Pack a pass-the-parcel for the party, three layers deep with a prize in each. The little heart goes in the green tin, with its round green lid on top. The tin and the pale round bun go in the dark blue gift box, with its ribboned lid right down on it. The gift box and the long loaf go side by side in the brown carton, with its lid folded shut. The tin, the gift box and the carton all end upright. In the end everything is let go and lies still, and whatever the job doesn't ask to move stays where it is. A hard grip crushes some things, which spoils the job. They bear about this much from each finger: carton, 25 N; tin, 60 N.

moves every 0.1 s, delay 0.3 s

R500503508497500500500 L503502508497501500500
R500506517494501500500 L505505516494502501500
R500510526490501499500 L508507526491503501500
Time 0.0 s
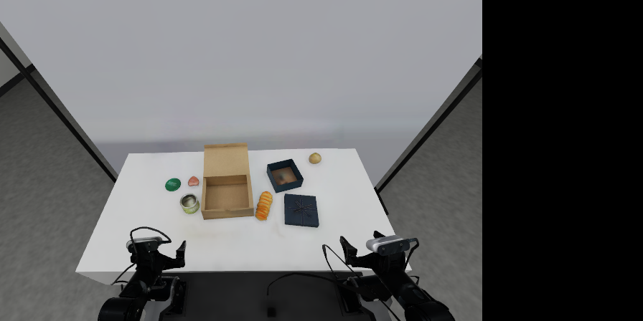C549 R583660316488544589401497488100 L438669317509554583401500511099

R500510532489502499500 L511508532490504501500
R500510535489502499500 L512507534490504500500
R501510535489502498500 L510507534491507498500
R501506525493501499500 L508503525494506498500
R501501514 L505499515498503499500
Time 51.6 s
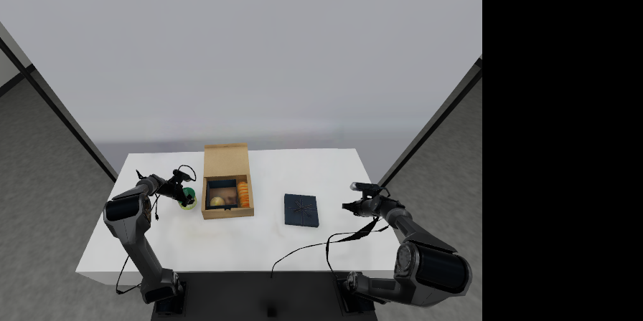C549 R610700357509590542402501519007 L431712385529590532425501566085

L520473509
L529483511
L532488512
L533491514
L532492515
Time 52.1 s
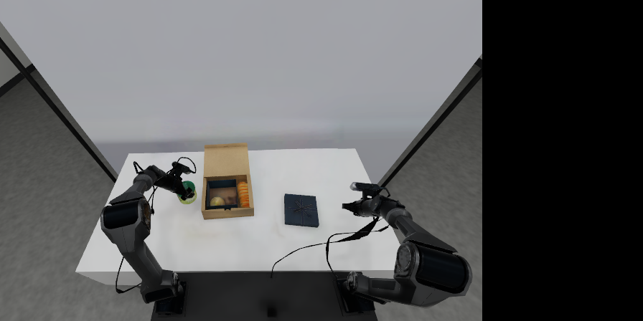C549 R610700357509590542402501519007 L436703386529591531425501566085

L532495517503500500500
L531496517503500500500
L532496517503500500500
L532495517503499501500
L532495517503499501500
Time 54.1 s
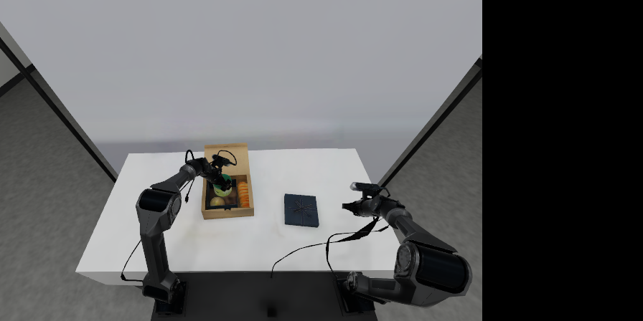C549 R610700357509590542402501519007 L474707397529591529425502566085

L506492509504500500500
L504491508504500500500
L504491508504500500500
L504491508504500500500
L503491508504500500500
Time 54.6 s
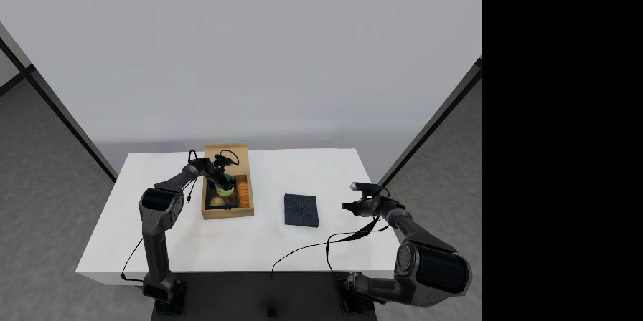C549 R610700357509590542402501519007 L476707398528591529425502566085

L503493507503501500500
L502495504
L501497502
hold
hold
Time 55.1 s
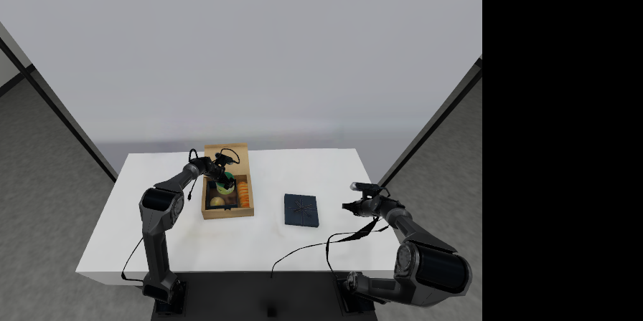C549 R610700357509590542402501519007 L477705400529590532425500566085

hold
L501504500
L501509500
L502515500
L501520499
L501528498
L501535496
L501537496
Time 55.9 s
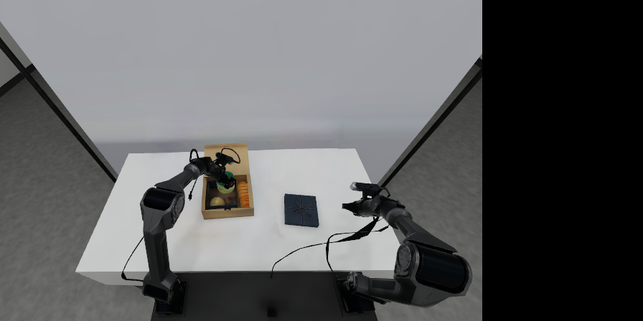C549 R610700357509590542402501519007 L477707401528590534425499566085

L501536496
L500529496
L500523497
L500518497
L499516497
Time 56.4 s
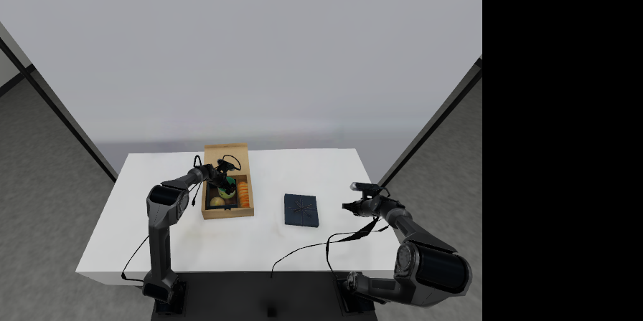C549 R610700357509590542402501519007 L477720401528590533426499567085

L499512496
L499509495
L499506495
L498505495
L499505495498499499514
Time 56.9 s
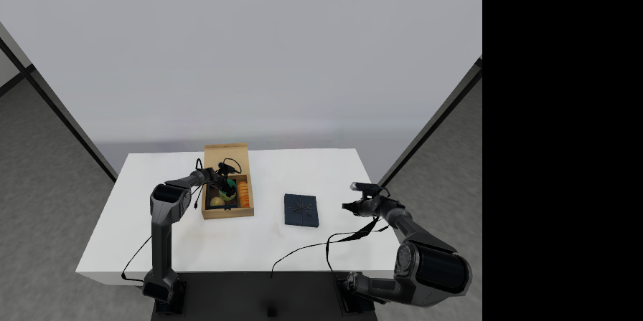C549 R610700357509590542402501519007 L478724401529590533426499567085

L499505495498499499507
L498505496
L498504497
L498503498
L498502499
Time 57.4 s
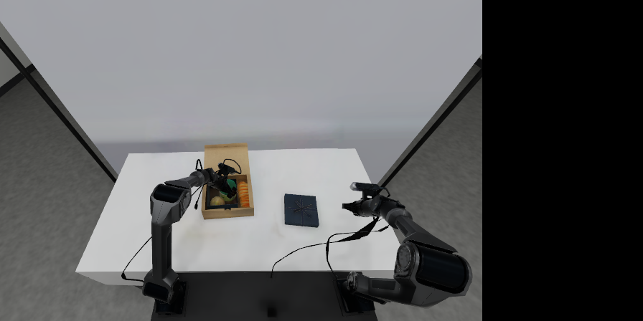C549 R610700357509590542402501519007 L478724401529590533425500567093

L499502499
L498495498
L497488497
L496482495
L495476494
L495471490
L495469487
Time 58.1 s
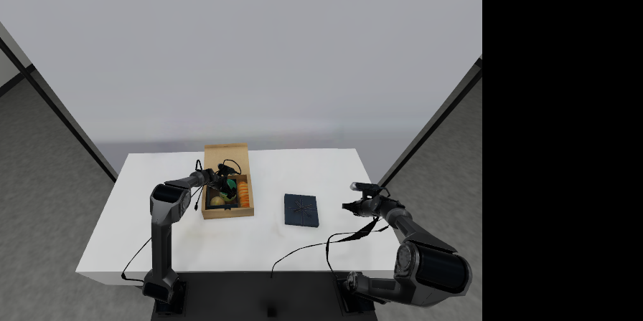C549 R610700357509590542402501519007 L478723400530590533425501566092

L507475486499503501495
L519482487499504501495
L528490488499505500491
L535492488500506500493
L537491490501507500492
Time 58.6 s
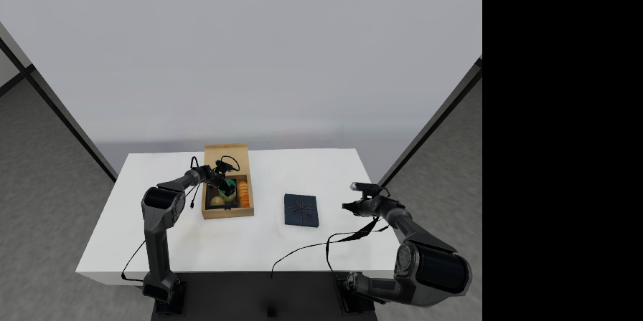C549 R610700357509590542402501519007 L478714396530590532426501567088

L537491492501507500495
L537492493501506500492
L536494492501506500494
L536496491500506501492
L536497491500506501495
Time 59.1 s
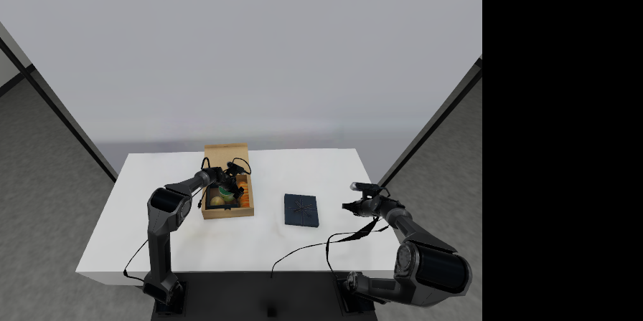C549 R610700357509590542402501519007 L491712392533590529431501573076

L536497491500506501492
L536497491500506501494
L536499491500506500492
L536500491500506500494
L536501491501506501491
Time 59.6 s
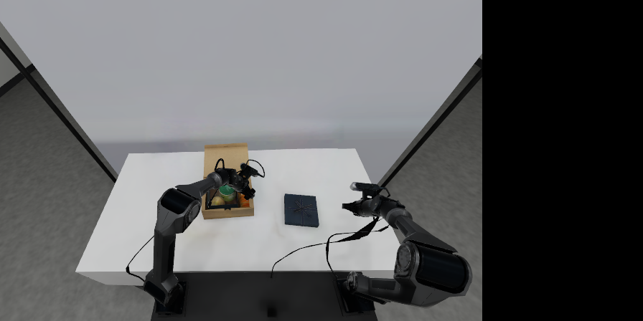C549 R610700357509590542402501519007 L505712388534590527437501578064

L536502491501506501494
L535503491501506501491
L535504491500506501493
L535504491500506500491
L535505491500506500494
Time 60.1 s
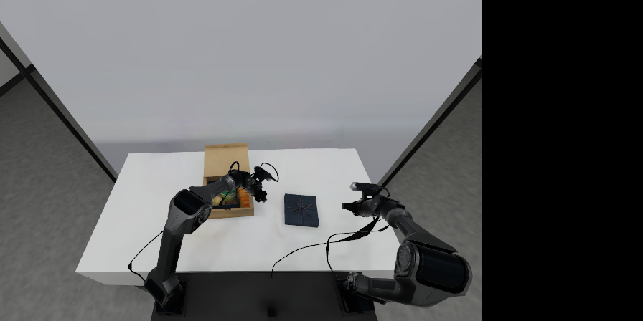C549 R610700357509590542402501519007 L519714385536590524444500583051

L534505491501506501491
L534505491501506501493
L535505490501506501490
L535505491501506500493
L534505491501506500492
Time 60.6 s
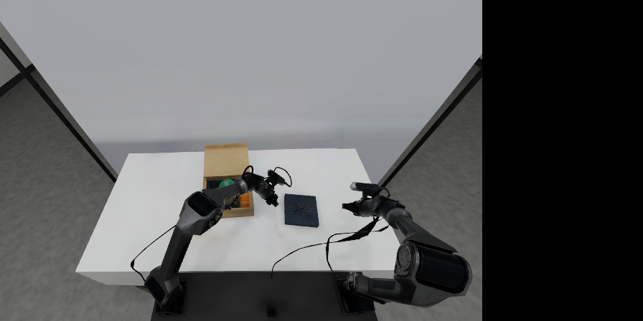C549 R610700357509590542402501519007 L533718381538590521450501587037

L534506491501506501495
L534506490500506501495
L532507490500506501500
L522504492501504501500
L519504494501503501500
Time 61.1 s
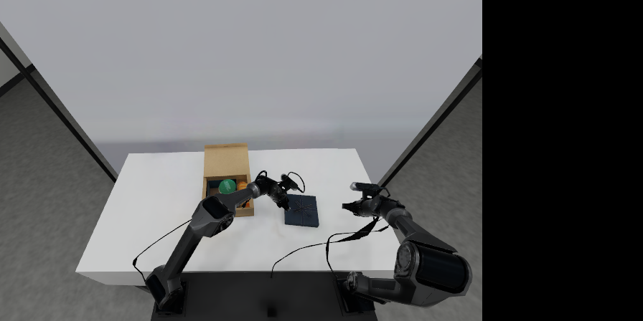C549 R610700357509590542402501519007 L546722378540590518457501590026

L518503495501503500500
L518502496501503500500
L515502495501503501500
L513501496501503501500
L512500496
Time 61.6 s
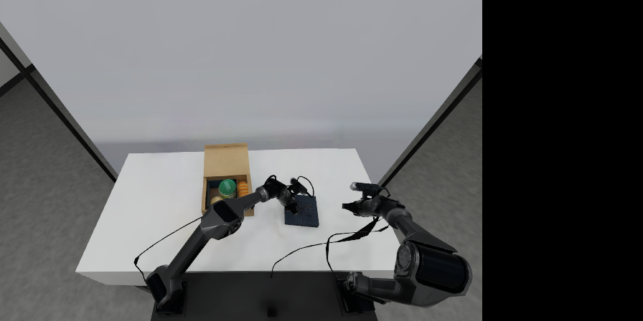C549 R610700357509590542402501519007 L554725376541590516461501592024

L511500497
L510499497501502500500
L510499496
L510499497
L507498497
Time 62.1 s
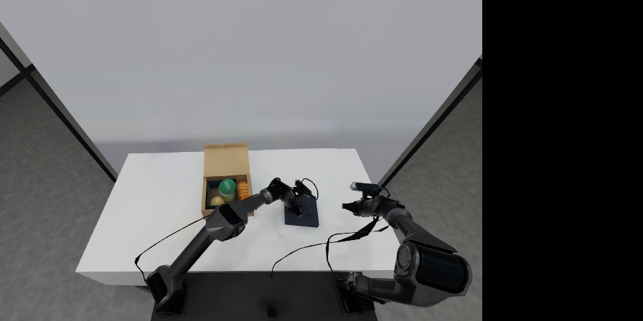C549 R610700357509590542402501519007 L558727375541590515464501593024

L505497498
L503496498
L503495499
L502495499
L502495499
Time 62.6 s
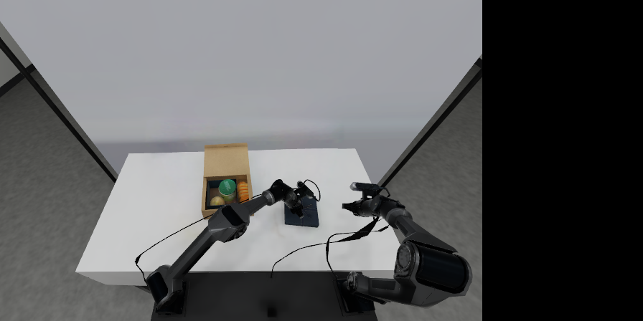C549 R610700357509590542402501519007 L560728374541590515465501594024

L502496499
L502496500
L501497500
hold
hold
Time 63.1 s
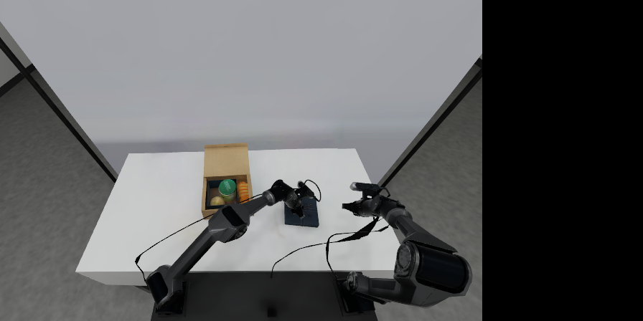C549 R610700357509590542402501519007 L561728374541590515465500594024

hold
L493495502
L485491505500498500500
L477485509501496500505
L474479513502494499505
L471477517503493498507
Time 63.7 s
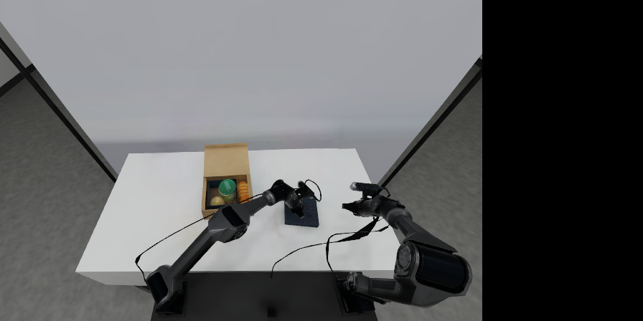C549 R610700357509590542402501519007 L559727373540591514465501594024

L470477518503493498505
L469479517503493499507
L469480517502493499505
L468483517502493499507
L467484517502493499506
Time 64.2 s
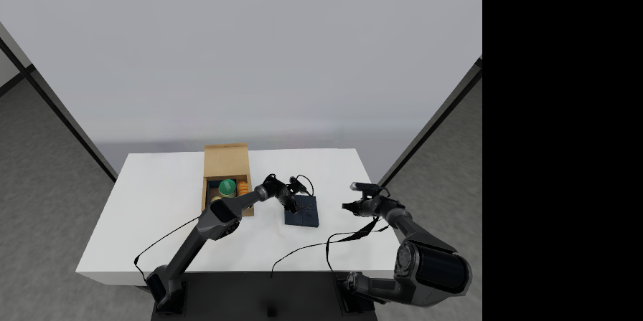C549 R610700357509590542402501519007 L549719376539590519458499591034

L465488517503493499508
L465490516503493499506
L464492517503494498509
L464494517503494498506
L464496517503494499508
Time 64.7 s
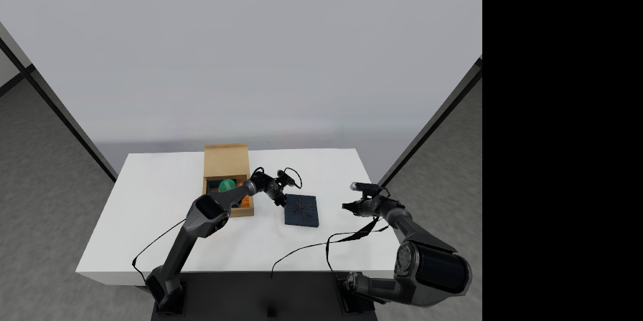C549 R610700357509590542402501519007 L536714381537590523451498587046

L465496516502494499506
L466497515502494498509
L465497515502494498507
L465497516502494498509
L465497515502493498506
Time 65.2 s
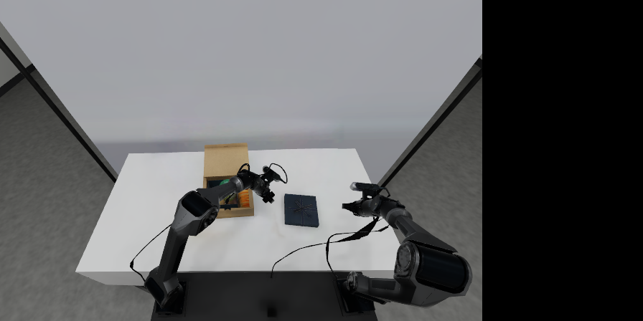C549 R610700357509590542402501519007 L522713386534590528444495583059

L465497515502493498509
L464497515502493499506
L464497515502494499509
L464497514503494499506
L464497514503494498509
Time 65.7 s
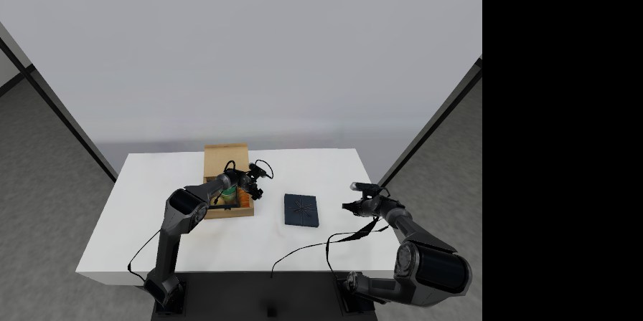C549 R610700357509590542402501519007 L508712391533589532437495578072

L464497514503494498506
L464497515502493499509
L464498515502493499506
L465502513502495499505
L469505511502496499500
